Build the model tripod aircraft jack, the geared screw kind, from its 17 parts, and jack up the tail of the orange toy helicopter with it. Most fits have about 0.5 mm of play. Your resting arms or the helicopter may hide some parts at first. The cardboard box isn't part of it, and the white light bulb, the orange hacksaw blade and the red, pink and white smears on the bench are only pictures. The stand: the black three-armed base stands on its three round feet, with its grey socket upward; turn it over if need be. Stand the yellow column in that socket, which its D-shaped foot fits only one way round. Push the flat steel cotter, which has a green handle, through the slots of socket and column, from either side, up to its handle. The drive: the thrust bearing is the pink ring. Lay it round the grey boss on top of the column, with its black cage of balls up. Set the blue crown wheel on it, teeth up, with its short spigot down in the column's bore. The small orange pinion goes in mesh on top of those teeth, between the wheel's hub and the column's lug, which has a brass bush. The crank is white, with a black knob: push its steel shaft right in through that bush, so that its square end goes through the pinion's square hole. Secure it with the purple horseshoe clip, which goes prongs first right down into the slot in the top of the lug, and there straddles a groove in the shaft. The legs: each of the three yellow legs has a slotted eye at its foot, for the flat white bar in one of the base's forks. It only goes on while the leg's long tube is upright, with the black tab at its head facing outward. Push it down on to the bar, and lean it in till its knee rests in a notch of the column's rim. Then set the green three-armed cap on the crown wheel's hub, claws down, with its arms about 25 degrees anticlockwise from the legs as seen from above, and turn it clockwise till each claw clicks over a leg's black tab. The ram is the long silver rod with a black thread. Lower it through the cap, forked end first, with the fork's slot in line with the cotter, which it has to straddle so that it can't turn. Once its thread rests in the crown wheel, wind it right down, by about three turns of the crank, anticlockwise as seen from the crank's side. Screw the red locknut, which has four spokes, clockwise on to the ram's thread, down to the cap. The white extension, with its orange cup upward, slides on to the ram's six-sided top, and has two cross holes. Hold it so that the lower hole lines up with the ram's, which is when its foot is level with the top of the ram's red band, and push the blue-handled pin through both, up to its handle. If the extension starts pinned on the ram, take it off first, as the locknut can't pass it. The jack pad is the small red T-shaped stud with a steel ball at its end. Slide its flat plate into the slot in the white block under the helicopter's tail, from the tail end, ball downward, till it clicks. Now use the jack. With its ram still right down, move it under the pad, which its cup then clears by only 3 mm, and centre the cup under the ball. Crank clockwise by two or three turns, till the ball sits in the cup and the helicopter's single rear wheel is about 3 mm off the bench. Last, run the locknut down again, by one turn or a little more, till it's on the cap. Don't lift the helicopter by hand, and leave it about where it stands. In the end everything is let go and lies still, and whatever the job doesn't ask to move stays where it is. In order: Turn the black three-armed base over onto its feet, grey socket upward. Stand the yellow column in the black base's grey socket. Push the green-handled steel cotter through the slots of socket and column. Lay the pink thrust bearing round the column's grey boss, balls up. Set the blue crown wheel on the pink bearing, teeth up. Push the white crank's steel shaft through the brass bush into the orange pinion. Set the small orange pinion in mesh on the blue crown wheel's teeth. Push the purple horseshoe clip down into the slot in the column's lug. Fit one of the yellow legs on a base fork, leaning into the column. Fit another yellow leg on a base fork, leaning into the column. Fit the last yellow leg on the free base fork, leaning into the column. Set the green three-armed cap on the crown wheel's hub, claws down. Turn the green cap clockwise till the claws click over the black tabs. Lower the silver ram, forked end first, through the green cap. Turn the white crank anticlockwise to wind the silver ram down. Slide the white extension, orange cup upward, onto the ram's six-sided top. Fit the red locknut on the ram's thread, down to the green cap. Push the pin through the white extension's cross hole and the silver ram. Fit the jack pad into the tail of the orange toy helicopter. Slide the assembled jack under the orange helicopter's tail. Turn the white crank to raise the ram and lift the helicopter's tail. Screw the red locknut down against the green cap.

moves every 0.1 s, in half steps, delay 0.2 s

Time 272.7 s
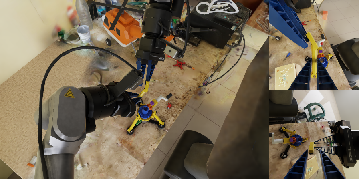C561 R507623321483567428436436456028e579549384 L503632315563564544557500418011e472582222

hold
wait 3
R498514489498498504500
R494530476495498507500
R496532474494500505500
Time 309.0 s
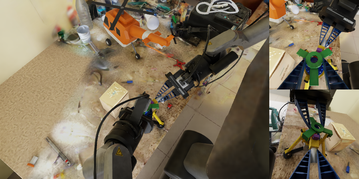C561 R522656322424546455438469572014e627581362 L510649313540552576589500454040e491594198

L497506500499514499490
L499506499497514500490
L499506499499514501490
L497506500499514501490
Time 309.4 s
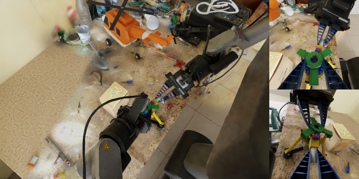C561 R522656322424546455438469572014e627581362 L510649313548551571583499445040e489594202

L496506501499514501490
L496506501500514503490
L493506501500512503490
L494506500499514501490
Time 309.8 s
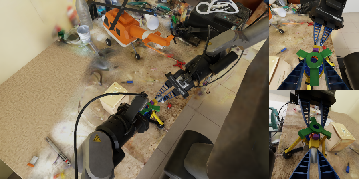C561 R522656322424546455438469572014e627581362 L511649312555552566578499437040e486594206

L494506500499514501490
L496506501500514503490
L496506501500514503490
L497506500499514501490
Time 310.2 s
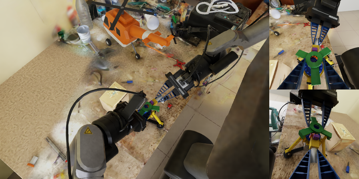C561 R522656322424546455438469572014e627581362 L510649312562551560570499429040e484594211

L499506501499514501490
L499506501501514501490
L499506501500514500490
L497506500499508501490
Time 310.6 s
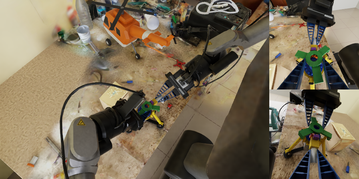C561 R522656322424546455438469572014e627581362 L510649312568551553562499421040e482593217

L499506501
L497506500
L497506500
L497506500
